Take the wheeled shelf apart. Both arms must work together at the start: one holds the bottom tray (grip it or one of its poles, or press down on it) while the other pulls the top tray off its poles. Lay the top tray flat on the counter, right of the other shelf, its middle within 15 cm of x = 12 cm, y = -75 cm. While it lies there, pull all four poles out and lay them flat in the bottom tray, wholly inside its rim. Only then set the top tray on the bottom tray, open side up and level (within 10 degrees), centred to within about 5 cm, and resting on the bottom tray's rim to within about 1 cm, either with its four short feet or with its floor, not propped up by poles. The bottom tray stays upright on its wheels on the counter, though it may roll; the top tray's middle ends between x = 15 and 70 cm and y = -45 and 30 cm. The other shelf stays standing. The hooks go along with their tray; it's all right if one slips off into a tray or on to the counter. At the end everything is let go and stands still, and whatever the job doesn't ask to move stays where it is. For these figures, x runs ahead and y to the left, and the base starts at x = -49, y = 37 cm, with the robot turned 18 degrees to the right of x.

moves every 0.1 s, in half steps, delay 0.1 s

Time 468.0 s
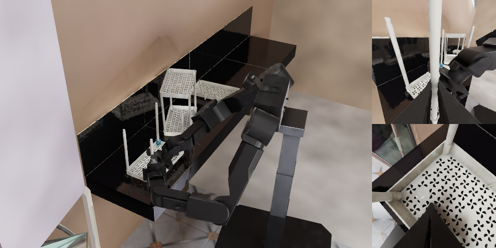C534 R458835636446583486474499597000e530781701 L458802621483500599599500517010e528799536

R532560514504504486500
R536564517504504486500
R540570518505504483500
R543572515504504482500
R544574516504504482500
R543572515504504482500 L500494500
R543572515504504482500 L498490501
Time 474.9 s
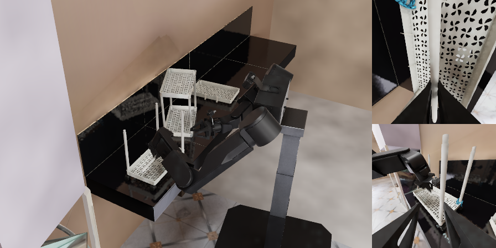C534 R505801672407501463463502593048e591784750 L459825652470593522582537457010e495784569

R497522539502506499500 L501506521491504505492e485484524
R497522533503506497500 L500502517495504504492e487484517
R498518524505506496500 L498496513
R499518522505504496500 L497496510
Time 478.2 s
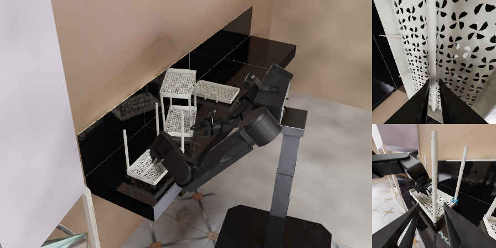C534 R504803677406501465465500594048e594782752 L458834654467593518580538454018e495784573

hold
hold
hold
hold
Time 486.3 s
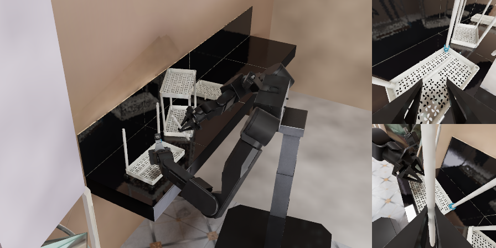C534 R488797668420547464449477583010e566770751 L460814646473549583595501530047e520799546

R459516474529490479491 L449488421520490508500
R453520474529490479491 L449486421520490508500
R452522477529492479491 L451486422520492508500
R450530473528494477491 L449488421520492508500
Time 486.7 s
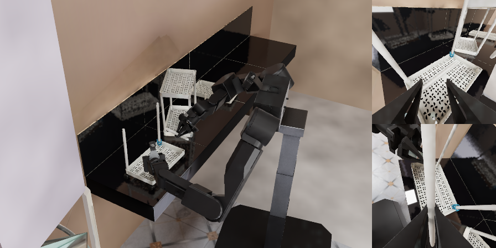C534 R484802662433568469438472573010e553766745 L453809635469531590594501533047e523797539

R450534473527494475491 L448488419520490508500
R450536473527494475491 L448490419518490509500
R450534477529496475491 L451490420518490509500
R455536480529498475491 L449488421520490508500
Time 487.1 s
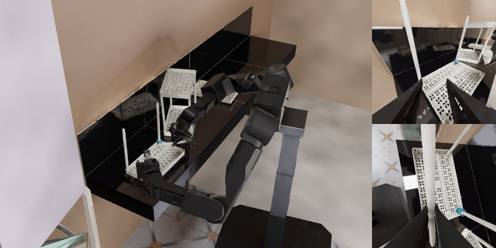C534 R479812657451585479427474564010e540762735 L446805623465511593594500535047e523795535

R458530483526498478491 L451486426517492507500
R467518490516500486491 L458492443508492506500
R469514496517502488491 L468488464499494504500
R474518499520500484491 L482488479497496503500
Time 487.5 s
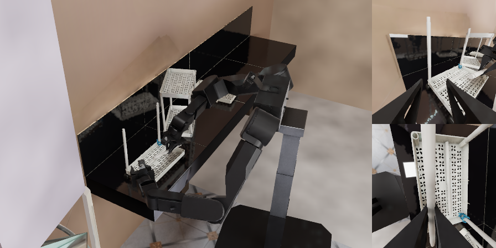C534 R475819653467594491422478558010e529759724 L441805614462500593593498538047e523793533

R471516489518498485491 L488488485
R476502492511500494491 L488488485
R477500500509502497491 L488488485
R482502502511500494491e475466471 L488488485
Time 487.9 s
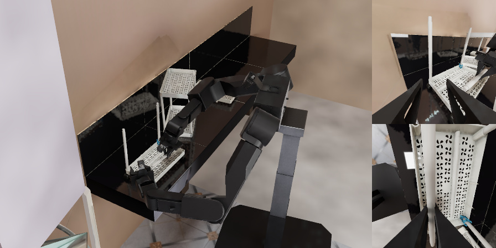C534 R473824652477597500419481555010e524757716 L440805613462500592592498538047e523793533

R479502495511500494491e470462462 L490488489
R475496494514498497491 L494492494
R479500495509500495491
R482504496510500492491
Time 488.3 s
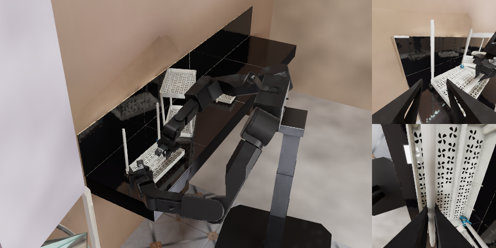C534 R472826650483598505417483553010e521753711 L439803612461500592592499539047e523792532

R482498498508502497491e481470471
R482492498e485470480
R482484504506498504491
R484486502
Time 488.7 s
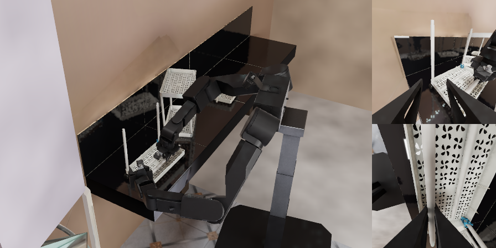C534 R472828650488599509417485553010e519751707 L439803612461500592592499539047e523792532

R485488499
R486486496
R490488497
R493494498
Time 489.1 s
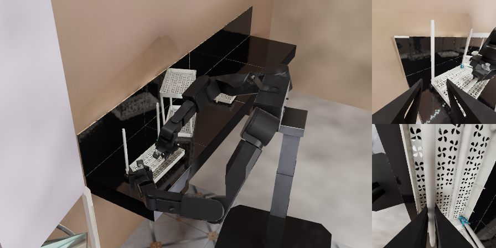C534 R471826650486599510417483553010e518750707 L439803612461500592592499539047e523792532

hold
hold
hold
hold
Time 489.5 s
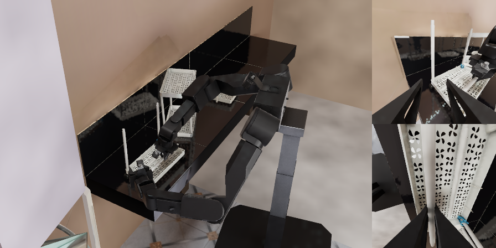C534 R470826650486599510417483553010e518750706 L439803612461500592592499539047e523792532

hold
R497518503
R494538506500498500491
R499554509
R505560507
R513546502
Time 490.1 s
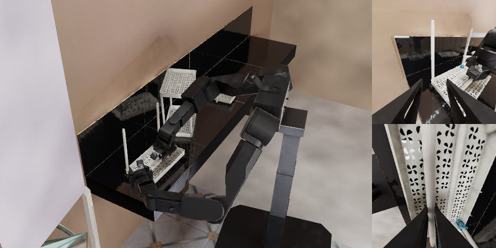C534 R468830651485598510417482552010e518751705 L439803612461500592592499539047e523792532

R512526498
R506510498
R506510500
R506508498500500500514
R506508498500500500509
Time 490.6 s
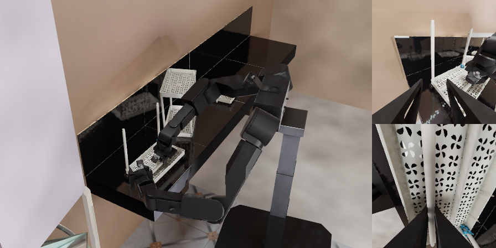C534 R468834652486598510417482552010e518753704 L439803612461500592592499539047e523792532

R508510497499500498507
R508508497
R506506498
hold
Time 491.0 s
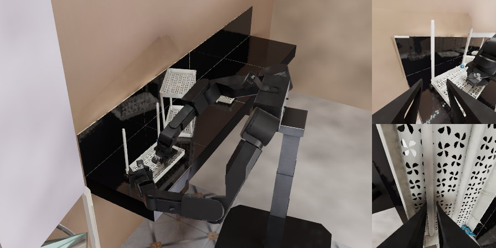C534 R469835651486599510416483552018e518754704 L439803612461500592592499539047e523792532

hold
hold
R500476500
R498452501
R487444498491506510500
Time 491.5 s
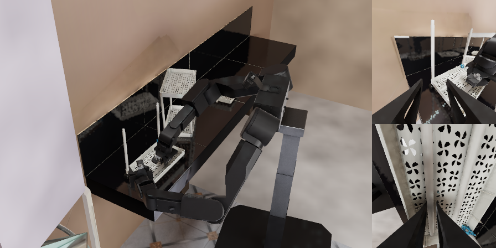C534 R470834651487599511417483553018e519754704 L439803612461500592592499539047e523792532

R471444497483514519500
R468466511481522519500e509490533 L488500521
R465484516481524519500e512502530 L477500544
R469488513481524517500 L472500565
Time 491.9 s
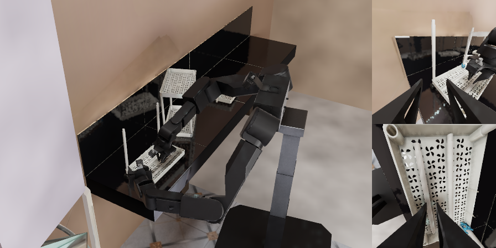C534 R465827648477597502425481563018e519753707 L437802612459501591591501541047e521792534

R469490509479524518500 L481512585503504497500
R475500509479524518500 L484518586502504495500
R478504510478524516500 L479514579
R474500509478524516482 L476510578501502497489
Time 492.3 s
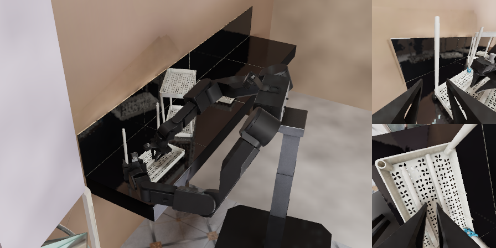C534 R457826647461592492441482579018e521758709 L430801624459500591591502541047e514792544

R469500513479526518482 L479512579502504495489
R465506514479526518494 L485512577502504495493
R464512517480526515500 L485514573
R459518521480528515500 L497514552
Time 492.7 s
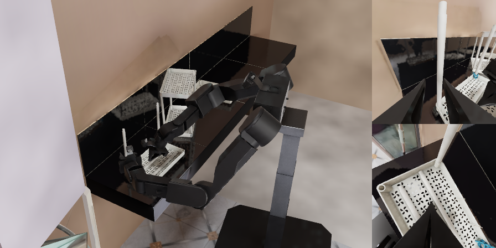C534 R451826646447584485457489589000e524765709 L424801636459500591591501541036e508792552

R452518521481528517500 L505514532
R455520511481526517500 L510514518
R458522502480524516500 L510514516
R466534495486518509500 L510512518501504497487
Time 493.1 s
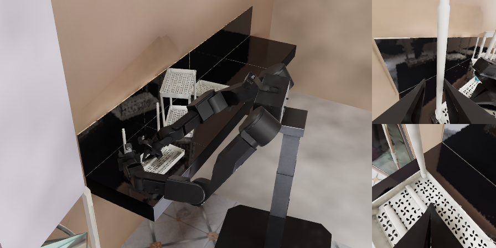C534 R443828649435574484472496596000e527771707 L423801638459500591591501541036e506791555

R475546494494512502500 L510512518501504497487
R485540499499506498500 L508510516499502498470
R494530506e505518483 L507504513500502500479
R507534519501504496500e512520498 L504500505500502500491
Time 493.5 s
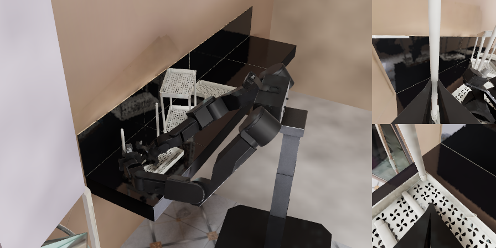C534 R439834646431571485477499597000e527776701 L424803639460500592592500540010e506792556

R522550520500506489500 L503502503500502500491
R530558519502504487500 L503500503500500500491
R537572521503504484500
R544580523502506482500 L503502503
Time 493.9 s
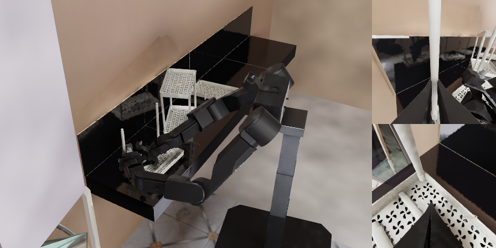C534 R438835647430570485478499598000e528778701 L424803640460500592592500540010e506792556

R548588521504506482500
R550590521503504480500
R552594520503504480500
R552594522503504480500 L501492502
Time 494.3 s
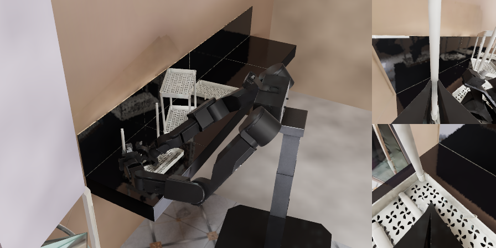C534 R438835647430570486479499598000e528778700 L424803640460500592592500540010e506792556

R552594522503504480500 L500484500503496501492
R552594522503504480500 L497468499506496504492
R552594522503504480500 L500452500509496507492
R552594522505504479500 L498442501510498509492
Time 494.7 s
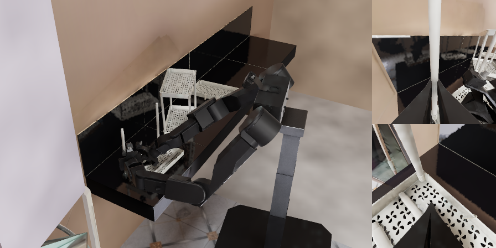C534 R438835647430570485479499598000e528778700 L424803640457502590590500543010e507792555

R552594522505504479500 L499432503512500511492
R552594522503504480500 L495424504513502512492
R553594524503504480500 L495414504514502514492
R553594524505504479500 L495408504516502516492
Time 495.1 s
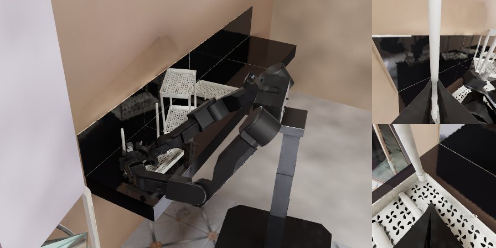C534 R438835647430570485479499598000e528778700 L424803640457503590590500543010e508793555

R553594524505504479500 L493400505517502517492
R553594524503504480500 L493396505517502519492
R552594522503504480500 L493390505519502519492
R553594524505504479500 L493386505520502521492
R552594522505504479500 L491380505520502521492
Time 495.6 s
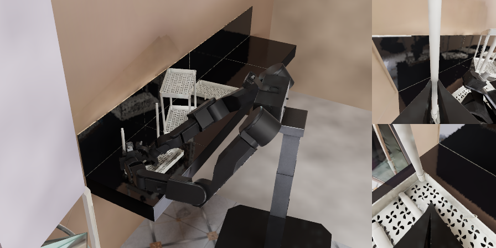C534 R438835647430570485479499598000e528778700 L424802640456503590590501544010e507793555

R552594522503504480500 L491378505520502521492
R552594522503504480500 L490408501512502517492
R552594522503504480500 L492472490504498505492
R553594524505504479500 L493502487
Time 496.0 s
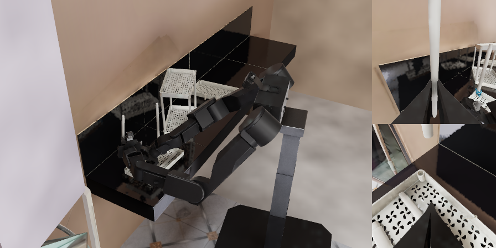C534 R438835647430570485479499598000e528778700 L424785642460490591591506541010e505791556

R553594524505504479500 L493502487
R553594524505504479500 L493502486
R553594524505504479500 L493500486
R553594524505504479500 L493500487
R553594524505504479500 L495500491
R553594524505504479500 L497500492
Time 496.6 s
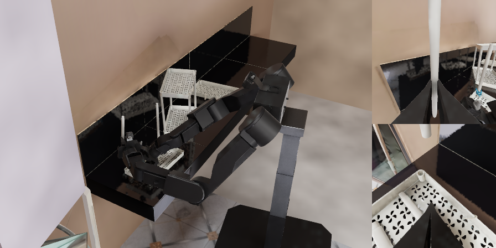C534 R438835647430570485479499598000e528778700 L423785642459490591591506542010e506791556

R553594524505504479500 L498500494
R551594524505504479500
R553594524505504479500
R551594524505504479500
R536568519503502484500
R521542516502502489500
R519540517502502489500
R505514513502502493500
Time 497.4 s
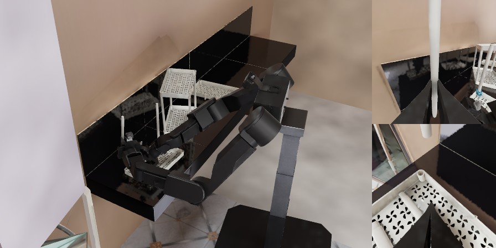C534 R439835646430570485478500598000e528778700 L423785641459490590591506542010e506791556

R489488512500502500500
R490490514
R494462519
R500438519
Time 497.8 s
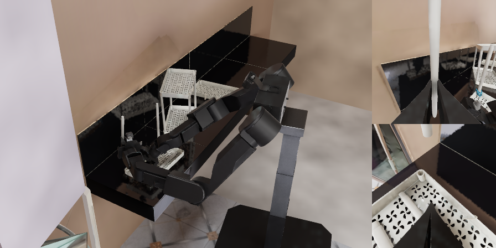C534 R439835647431571485479500598000e528778701 L423785641459490590591506542010e506791556

R496438512
R507442532499502515540 L506506498490504501492
R528454549498508520540 L512510498479508505492
R548462559500506523540 L515512495467512509492
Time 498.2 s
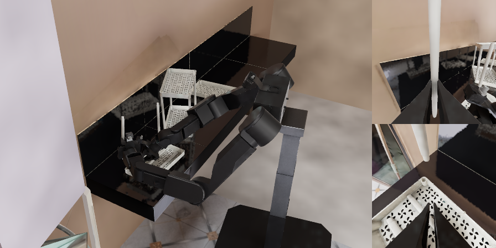C534 R440825648428568487481499598018e529776705 L424787641459493591591507541010e505791555

R558480552497506520520 L519512500460516512492
R561482542496504518507e563542558 L521504505460516514492
R559476541497504520500e563540554 L523504505462516513492
R557476548495508521500 L530512506460516514492
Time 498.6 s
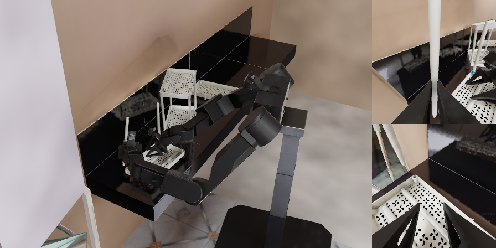C534 R449821658418556491486496599047e538782717 L427791640468515594594520529010e503786551

R557474552497508522500 L532516506458514515492
R556474550497506522500 L538514512461516516492
R558476550497506522500 L541516515462516518492
R558478552497506520500 L545518518462516518492
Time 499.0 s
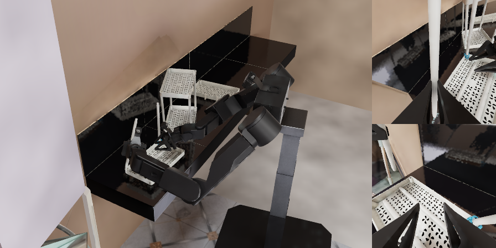C534 R461816667408540495493496600047e551788726 L434796641474540588593534511010e501782548

R557478552497508520500 L548522517462516518492
R557474554498508520500 L551526518462514518492
R557476552498508520500 L553530517461514516492
R557474554499508522500 L556534521460514514492
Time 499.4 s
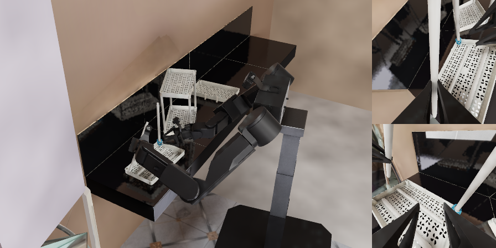C534 R469812674404528499498497600047e561791731 L442801643476558578590542496010e500780548

R557476554498508520500 L557538522460514514492
R557476552498508520500e578514528 L556538527462514513492
R555474555499508522500e579514525 L556538533462514513492
R557480554497508520500 L550538540464514513492
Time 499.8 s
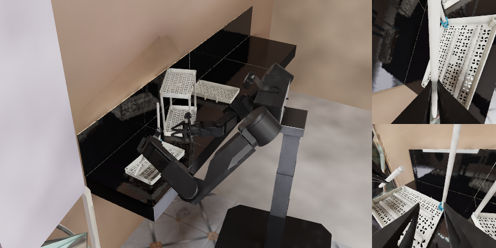C534 R481807684401510505505499600047e575794736 L452812644475579556586545476010e499781551

R552480552500508517500 L541532539468514511492
R535484539500506511500 L527520529477510508492
R517488519 L519518525479508507492
R506492511 L518522521475506509492
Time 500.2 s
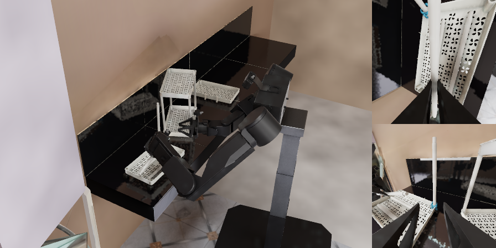C534 R487805690400502508508501600047e584796738 L457818647472587541583543464010e497781558

R503492509 L520524527477506506492
R504494511 L515516524486506503492
R503494509 L508514516488504502492
R504494511 L504512511487504505492
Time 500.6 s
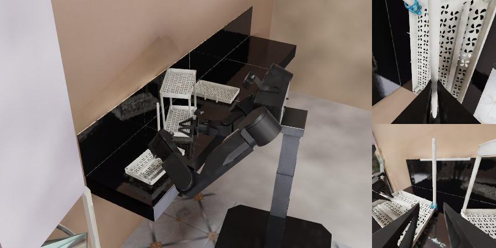C534 R488804690400502508508501600047e585796738 L459821649470590532581541458010e496782563

R501496510 L510514518488504502492
R500496506 L511512519488504502492
L510512518488504502492
L508512516486504503492
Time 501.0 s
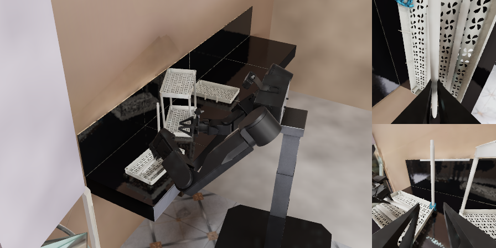C534 R488804691400501509509500600047e585795739 L460824650469592523580539454010e495782566

L508510516491504503492
L505504515
L503500509
L501500508
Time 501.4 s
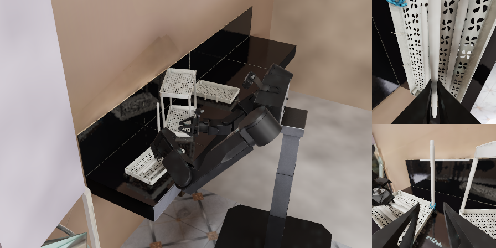C534 R488804691400501509509500600047e585795739 L461826650469593520579537452010e495782568

L501498508
L501498508
L501498508
L500498506
hold
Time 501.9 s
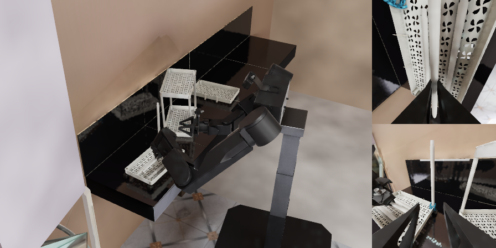C534 R488804691400501509509500600047e585795739 L461825651468593520578538451010e494782569

hold
hold
L501520497500504500492
L504542494500508500492
L507554491499504496492
